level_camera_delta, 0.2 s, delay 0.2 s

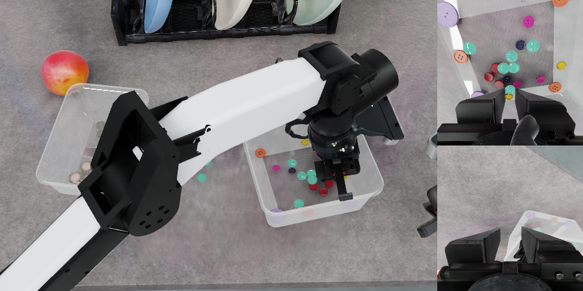R 255 605 303, -22 88 41, -87 1 -49, 28. L 153 702 402, 20 98 1, -4 0 100, 13. Camera 717, -3 84 54, 100 3 0

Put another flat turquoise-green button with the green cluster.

R500500500500500500501 L495458500501500498487
